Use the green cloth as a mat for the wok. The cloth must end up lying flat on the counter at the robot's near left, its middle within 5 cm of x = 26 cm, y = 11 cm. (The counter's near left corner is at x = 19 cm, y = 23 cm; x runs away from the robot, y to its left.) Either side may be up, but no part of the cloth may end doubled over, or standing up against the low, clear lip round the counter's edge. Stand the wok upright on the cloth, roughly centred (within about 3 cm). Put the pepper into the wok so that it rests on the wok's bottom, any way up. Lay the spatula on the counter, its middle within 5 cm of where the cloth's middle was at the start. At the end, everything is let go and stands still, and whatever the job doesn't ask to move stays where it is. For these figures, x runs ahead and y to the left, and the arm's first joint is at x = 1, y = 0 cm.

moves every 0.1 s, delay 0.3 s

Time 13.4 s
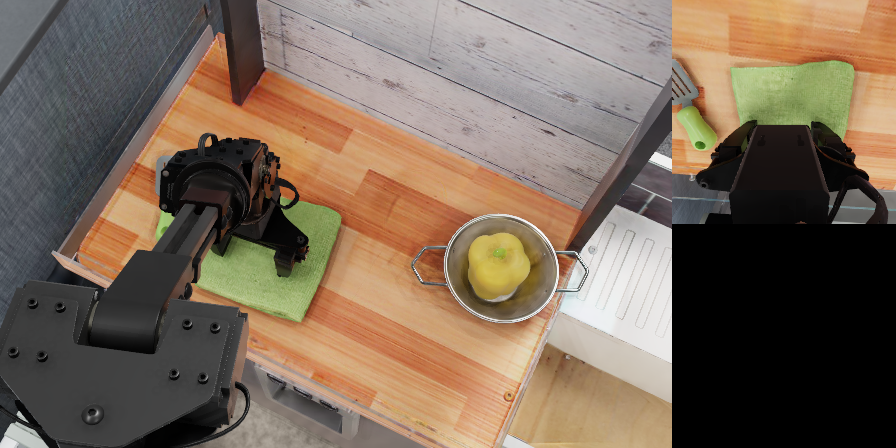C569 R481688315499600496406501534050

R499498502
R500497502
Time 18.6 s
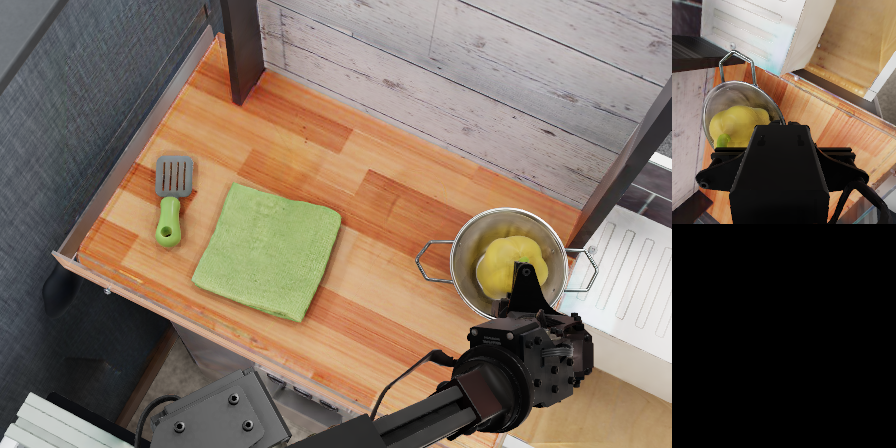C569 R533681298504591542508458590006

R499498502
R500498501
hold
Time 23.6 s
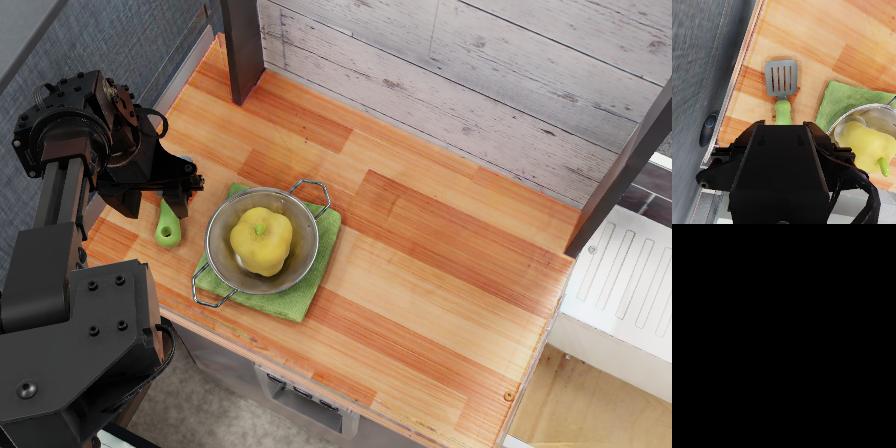C569 R461683324513599493401513505035

hold
hold
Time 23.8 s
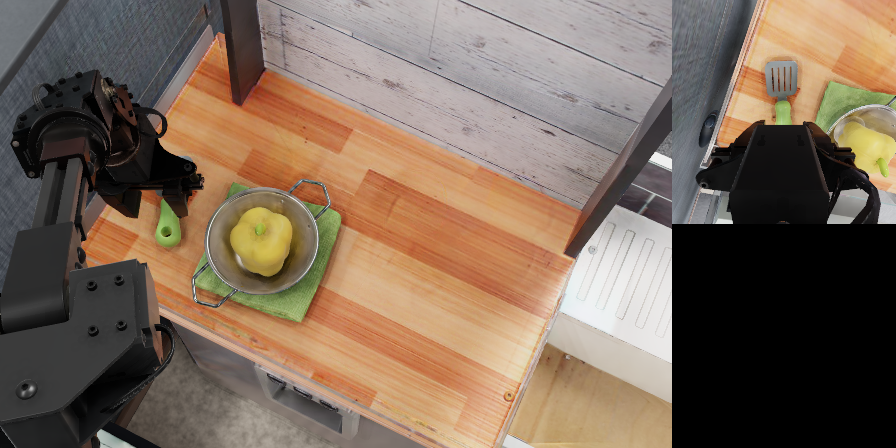C569 R461683324514599494401514504035

hold
R502507498
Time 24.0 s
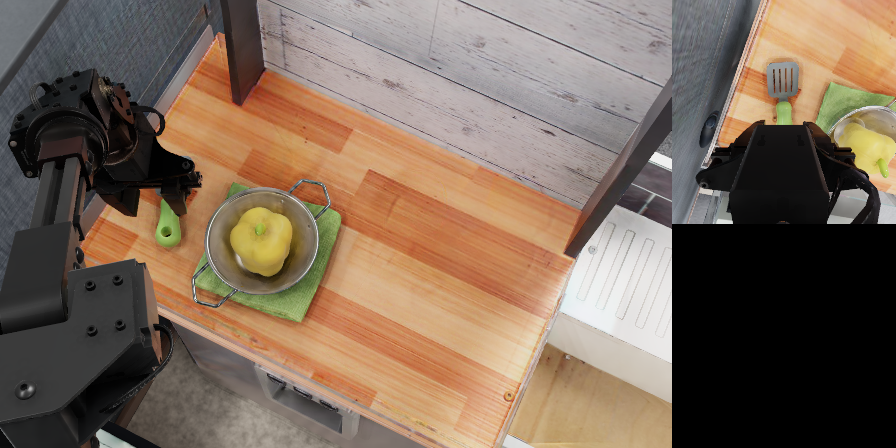C569 R461683324514599494401514503035

R504514496
R505519495
R506520495
R505518496
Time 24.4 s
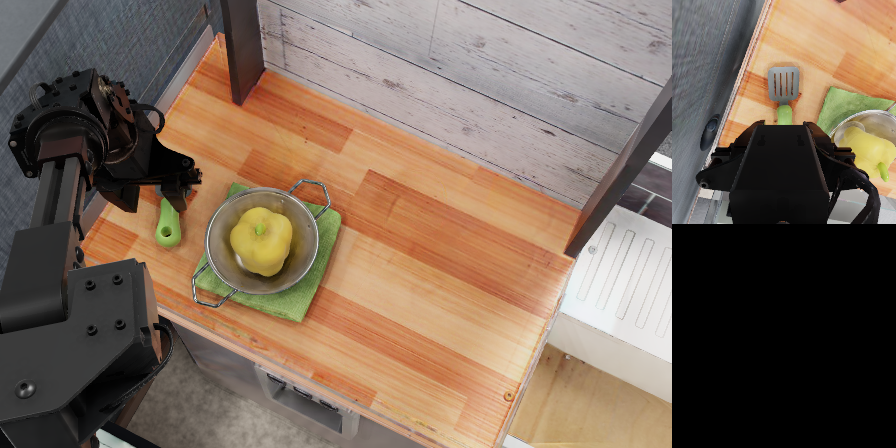C569 R461684326513599497401514503035

R505515496
R503509496499500499472
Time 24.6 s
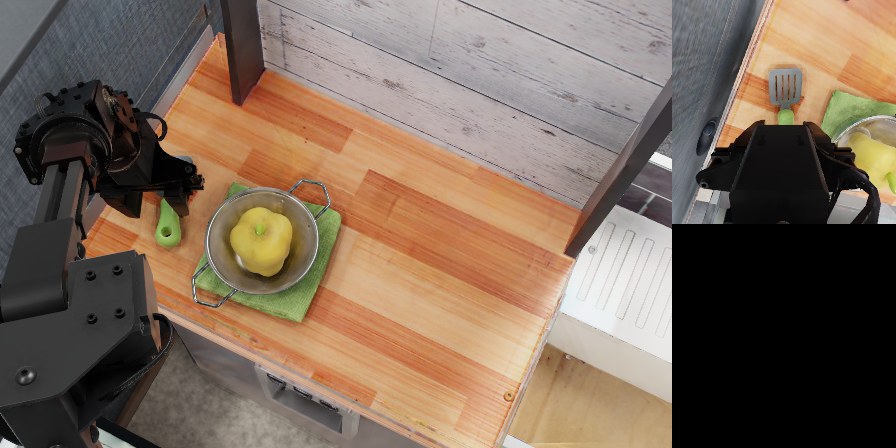C569 R461687325514599497401514502035

R503505496499501499472
R502503497499501500484
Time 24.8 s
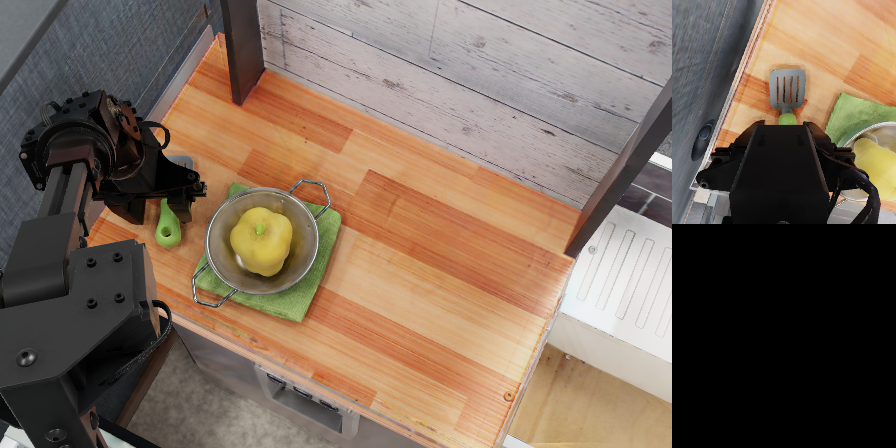C569 R461690325514599497401514501035

R502503498499501500489
R500492498499501500489
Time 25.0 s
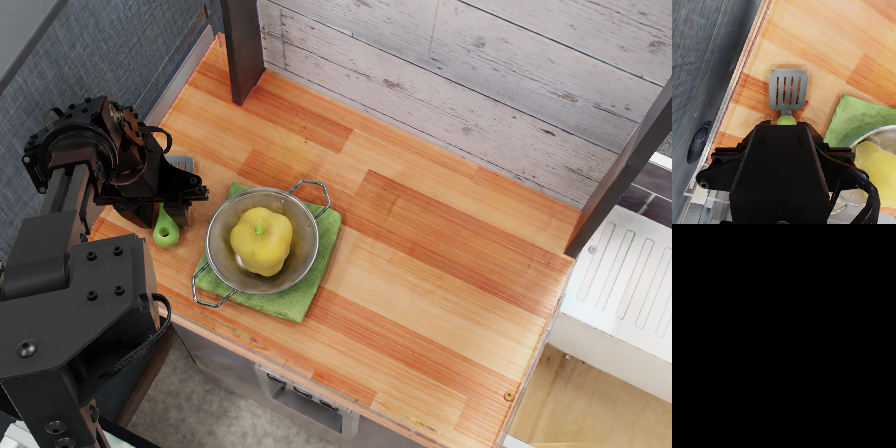C569 R461691325514599497401514501019

R499482498499501500489
R498477498
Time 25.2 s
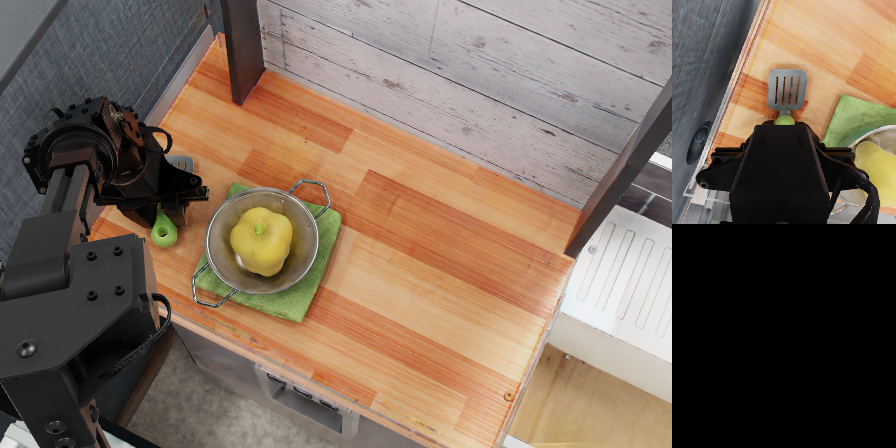C569 R461691325514599497401514501018

R496474500
R498484501
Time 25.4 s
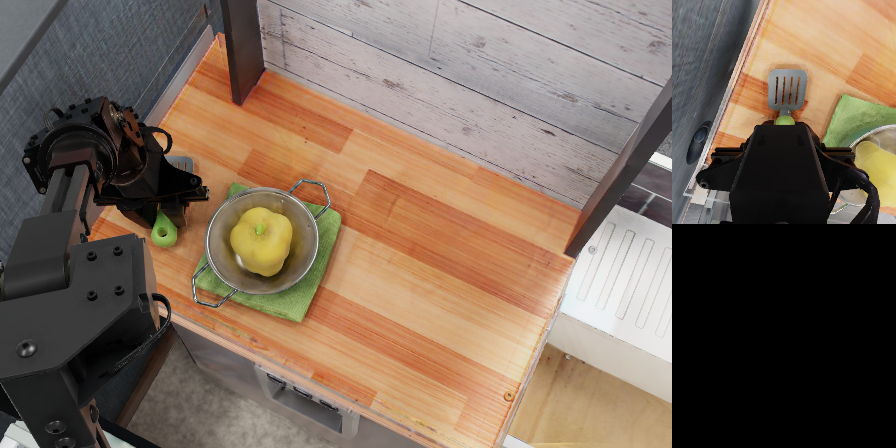C569 R461690324515599495401515501018

R499494500
R499499499
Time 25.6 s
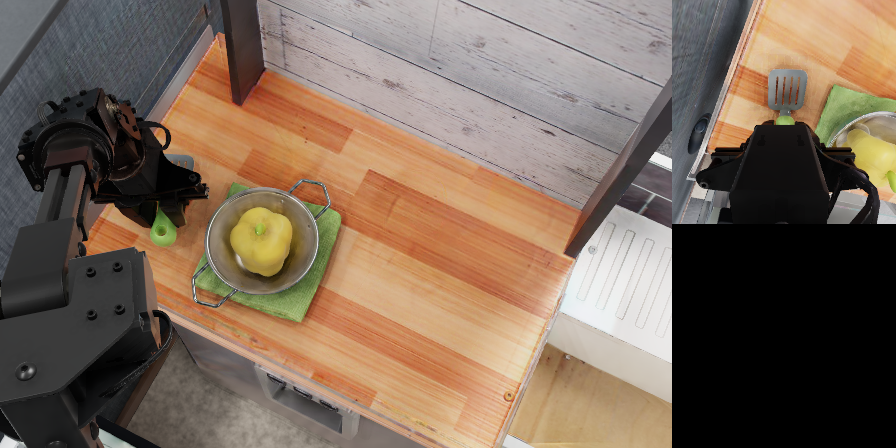C569 R462685324516599495401516502018

R499499498
R499499498
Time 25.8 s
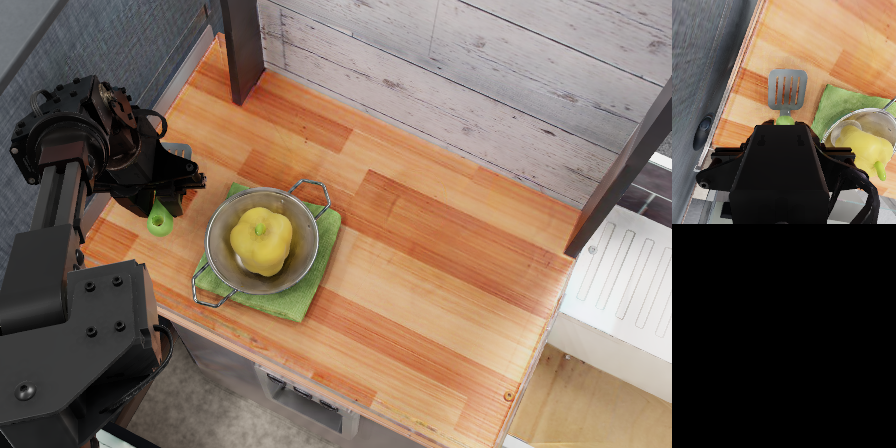C569 R462683324516599496401516502018

R499499498
hold
hold
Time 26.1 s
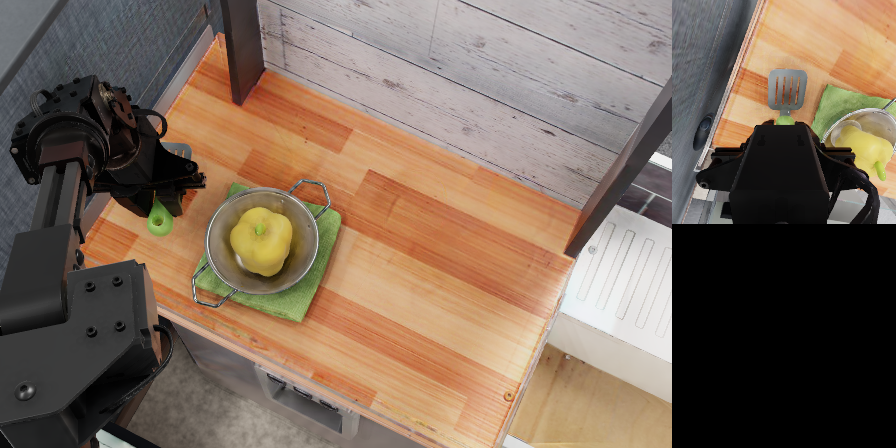C569 R462683324516599496401516502018

hold
hold
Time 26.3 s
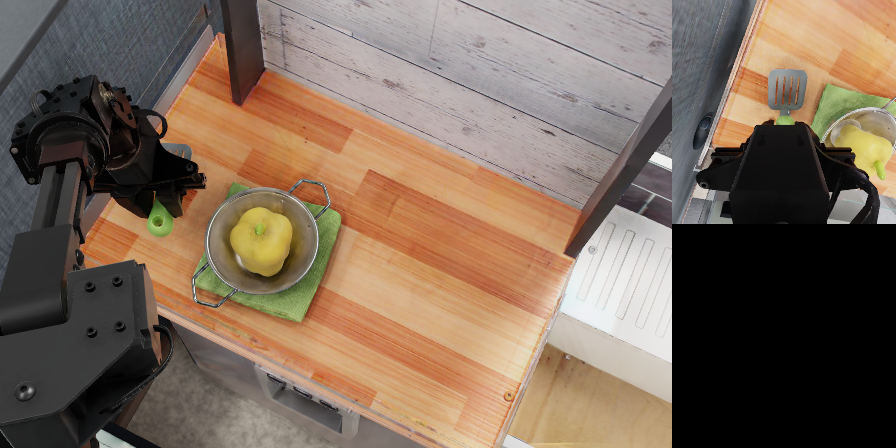C569 R462683324516599496401516502018

hold
R502488498500502500490
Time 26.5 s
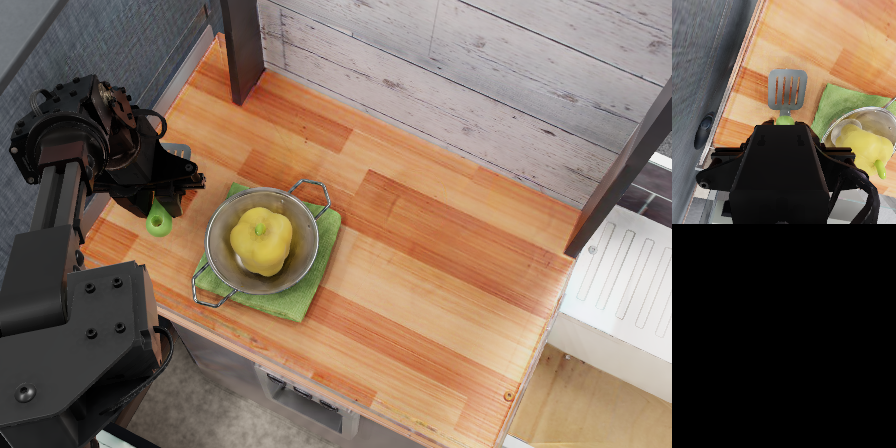C569 R461683324515599496401516502018

R504475497500503500490
R521466488501505500490
R538463481501507501490
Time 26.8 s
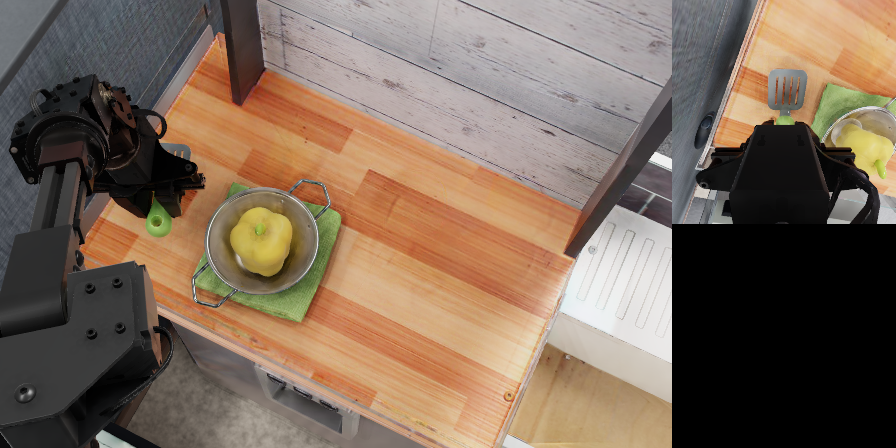C569 R462682323516599494401516503018

R552473471501508501490
R562487466501510500490
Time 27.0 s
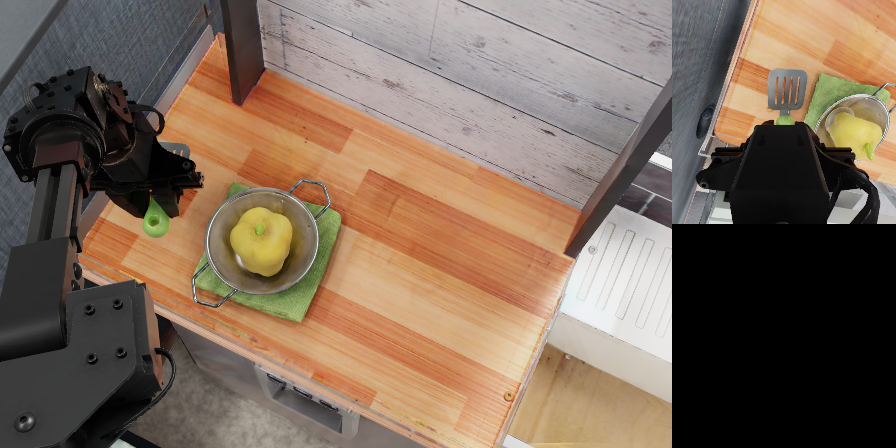C569 R462675322516599495401516502018

R563500463501511499490
R563508464501511499490
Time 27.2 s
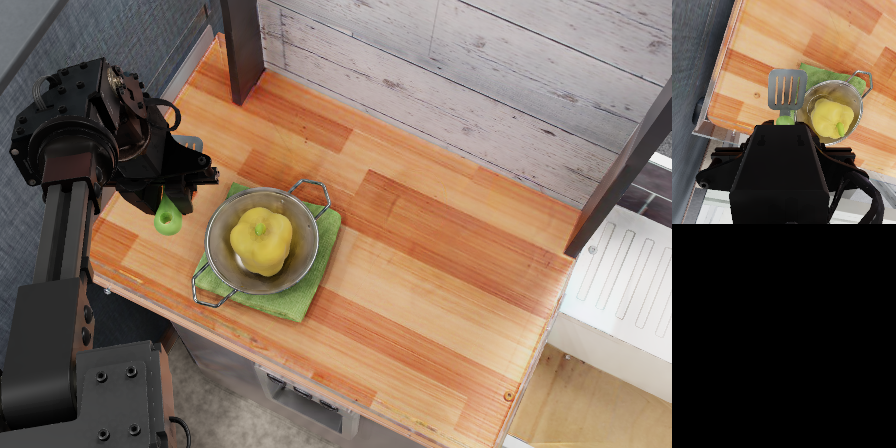C569 R472668317515599495401515506018

R557526467500511499490
R550540470500511499490
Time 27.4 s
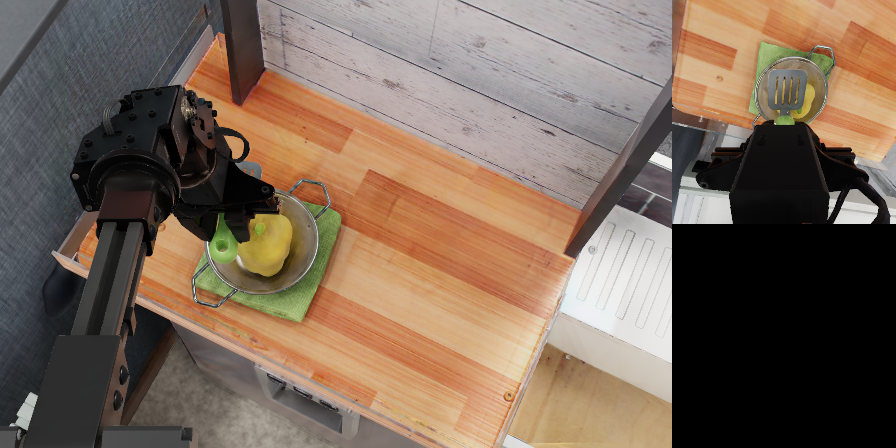C569 R483668310514599493402514512018

R533548478499508500490
R519550485497507500490
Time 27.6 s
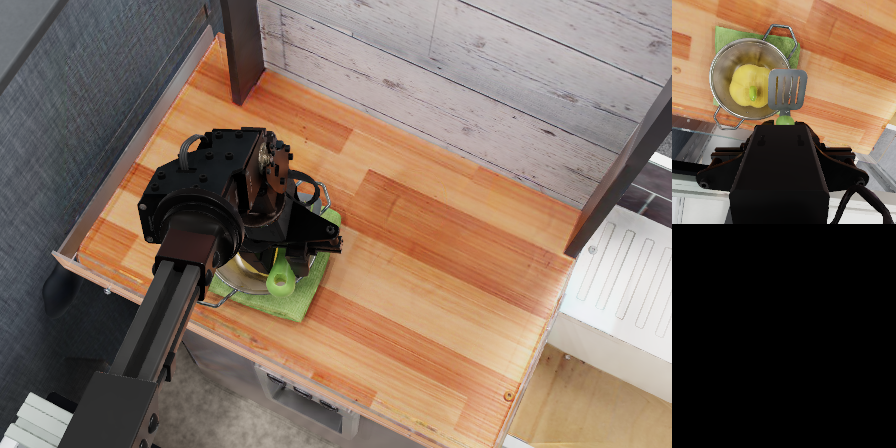C569 R494671304513599495403513519018

R509537492497504500490
R504526494498502500490
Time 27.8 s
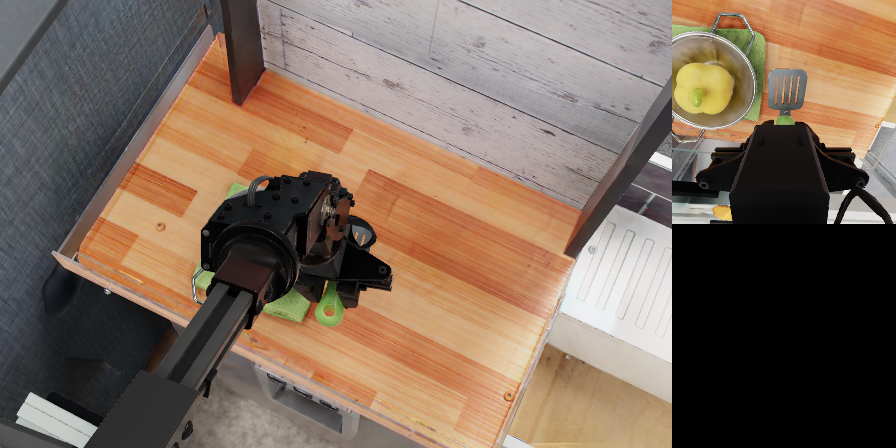C569 R501680301513599495404513524018

R503511498500500499520
R502500501500499499520
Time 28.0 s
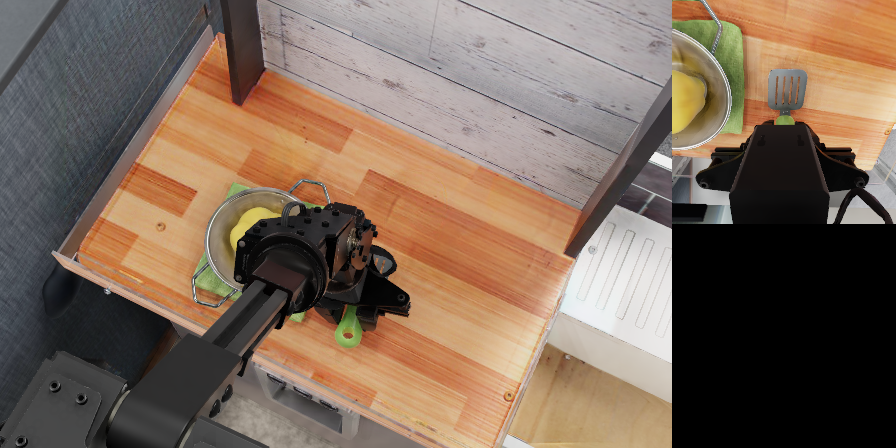C569 R502689299512599493404513526018

R502499500500500499515
hold
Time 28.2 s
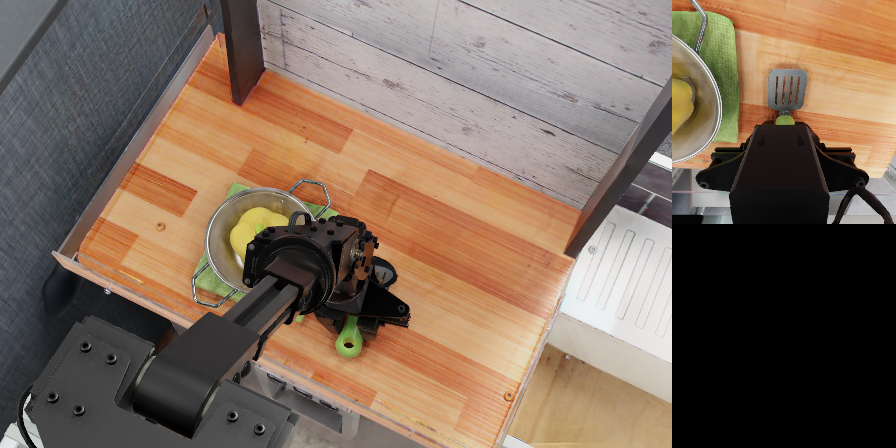C569 R503691300512599494404514526022

R502501500
R503501500
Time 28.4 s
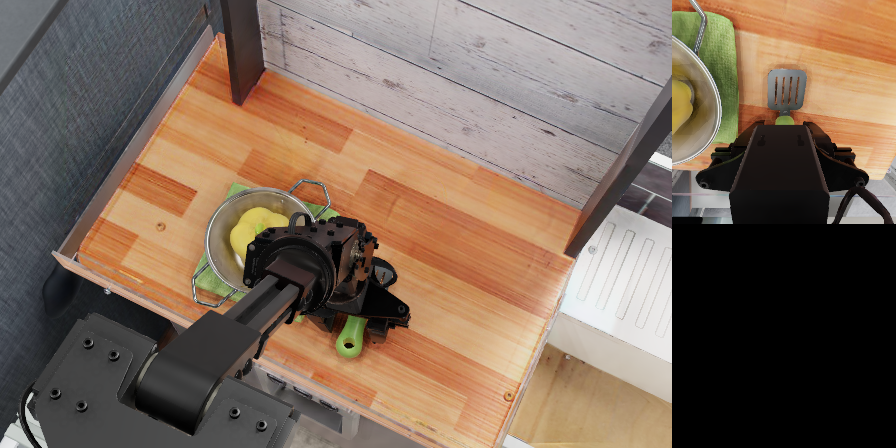C569 R503691300512599494404514526037

R502501499
hold
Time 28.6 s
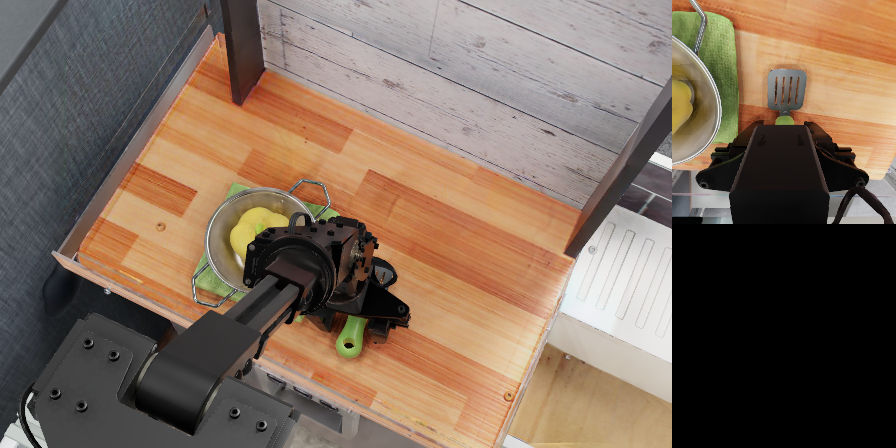C569 R503691300512599494404514526037

hold
hold
hold
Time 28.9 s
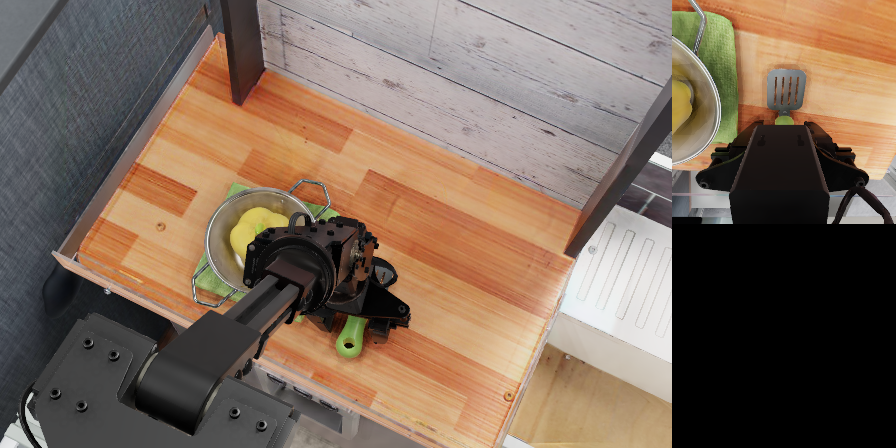C569 R503691299513599493404514526037

R499491501
R498482502
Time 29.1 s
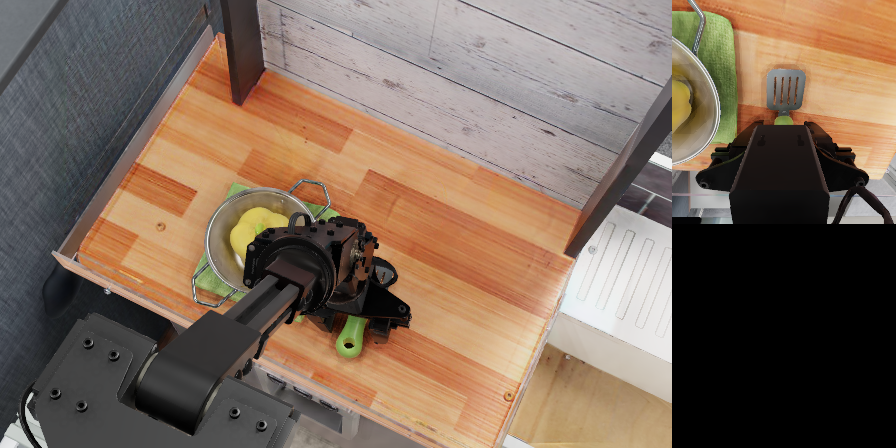C569 R503691299513599493404514526037

R497471502
R496463503
R497466505502500501514
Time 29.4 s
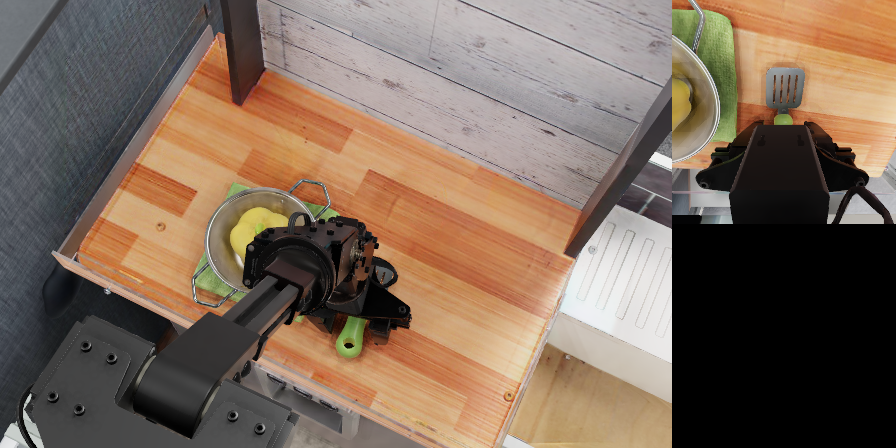C569 R503689298513599492405515526037

R498474504502500501514
R498487502501499501508
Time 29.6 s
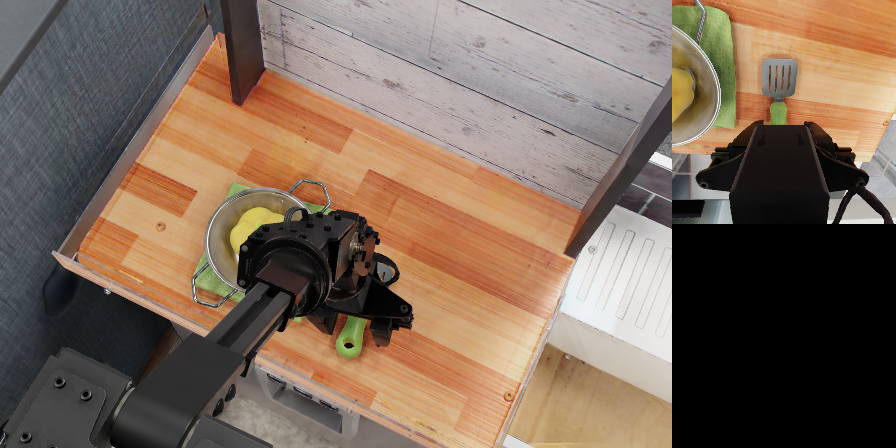C569 R503682298513599490405516527037

R498495503
R497499501
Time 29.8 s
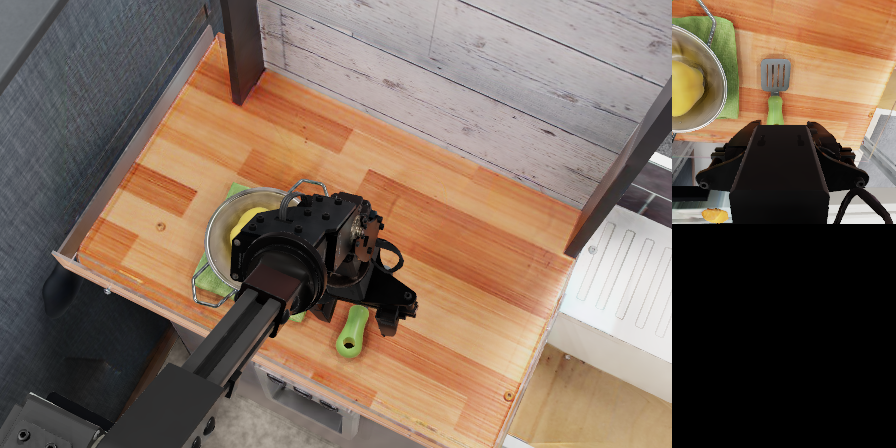C569 R503677298513599491405516527049

R497499502
R497500502
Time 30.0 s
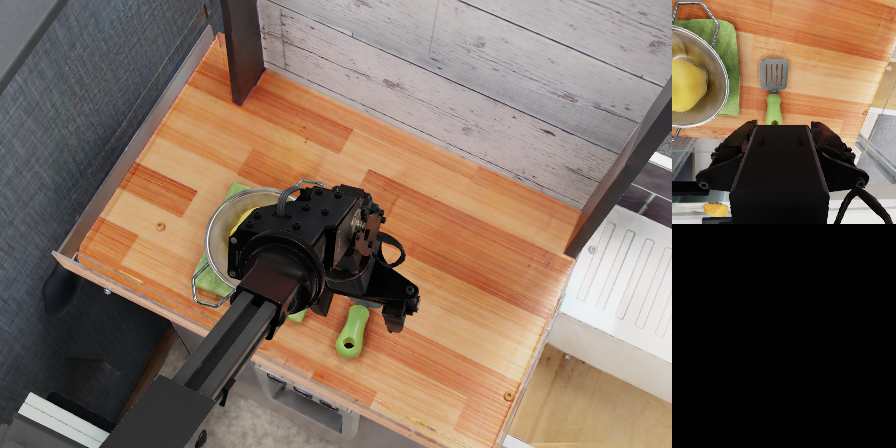C569 R503676299514599491405516527050

R497500502
hold
hold
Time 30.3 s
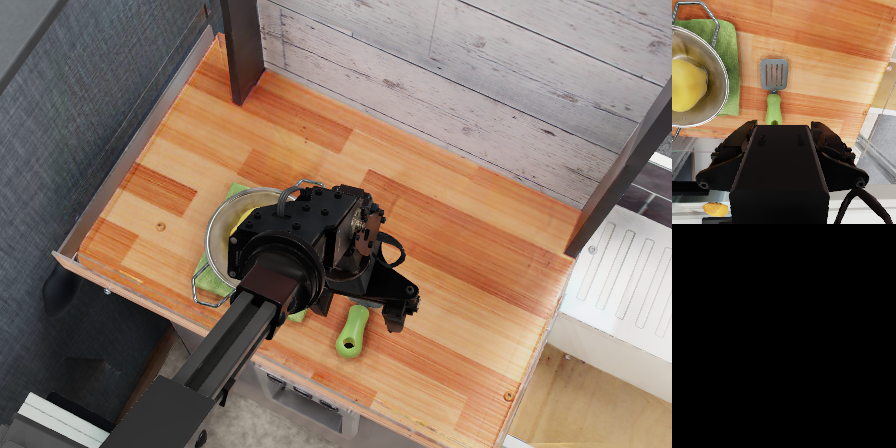C569 R503676299513599492405515527049

hold
hold
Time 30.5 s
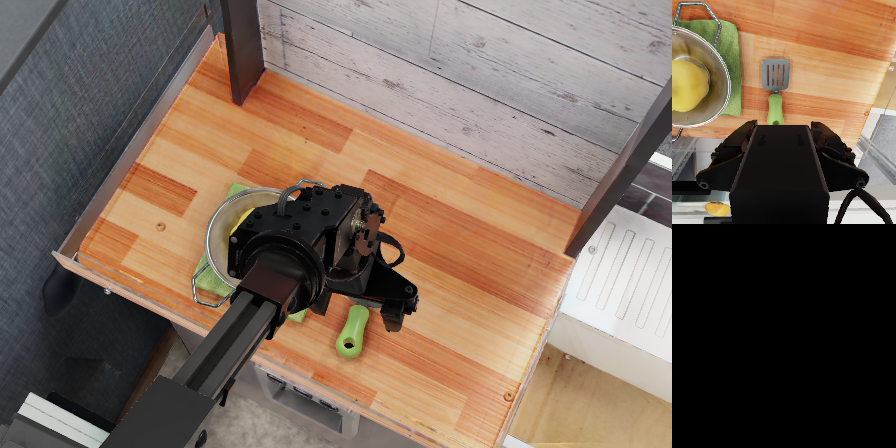C569 R503676299513599492405515527049

hold
hold
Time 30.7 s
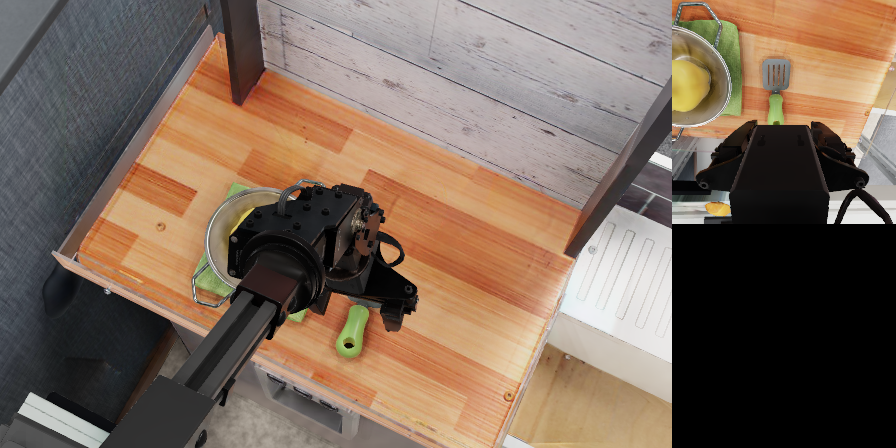C569 R503676299513599492405515527049

hold
hold
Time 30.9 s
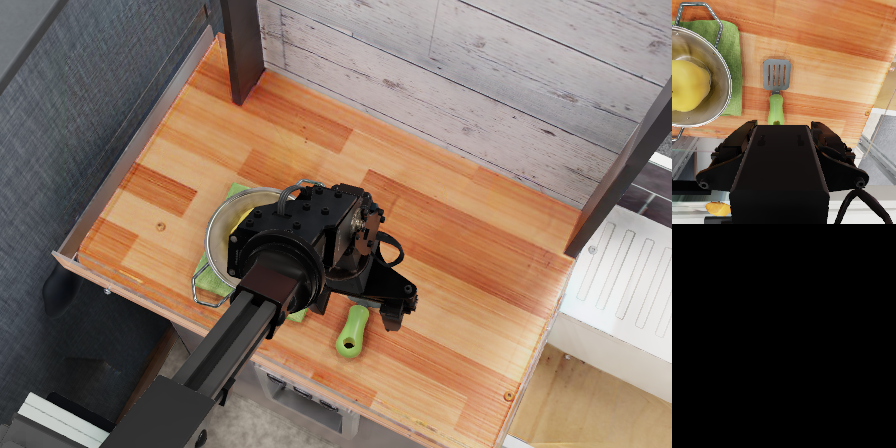C569 R503676299513599492405515527049

hold
hold
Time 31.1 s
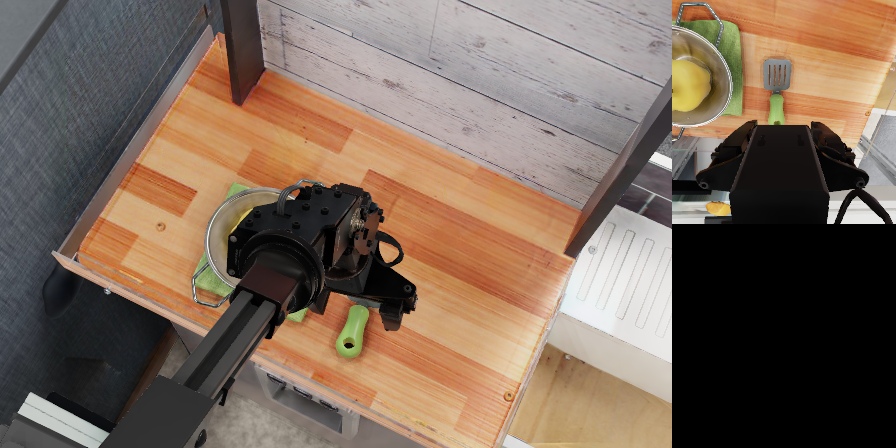C569 R503676299513599492405515527049

hold
hold
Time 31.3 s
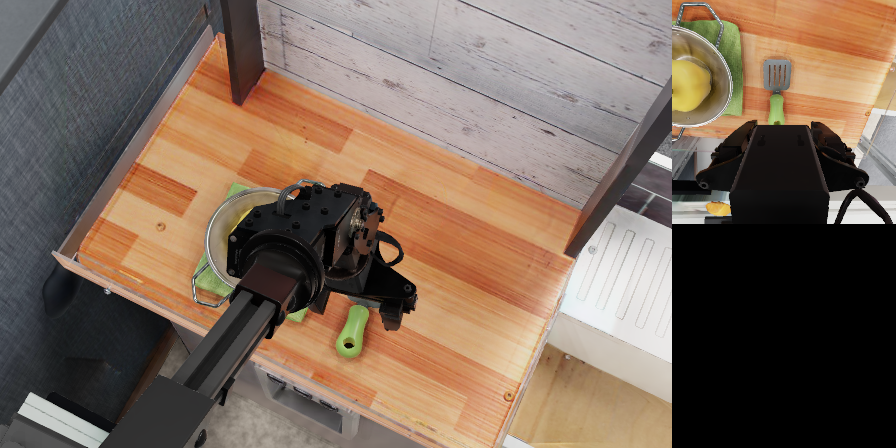C569 R503676299513599492405515527050

hold
hold
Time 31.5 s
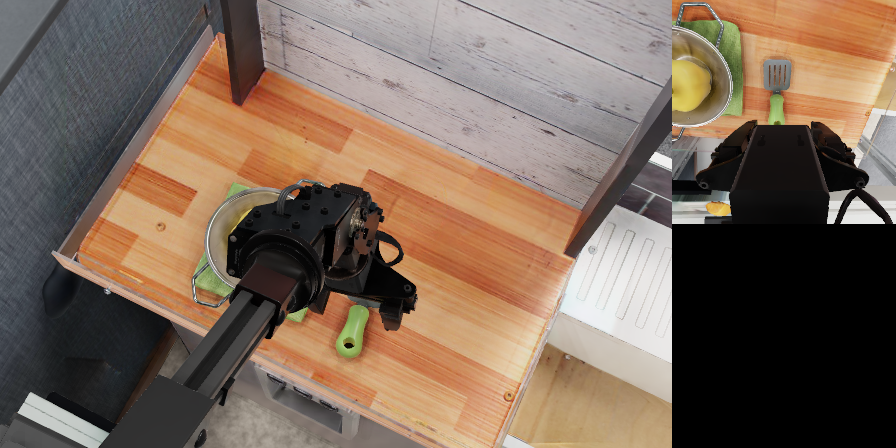C569 R503676299513599492405515527050

done
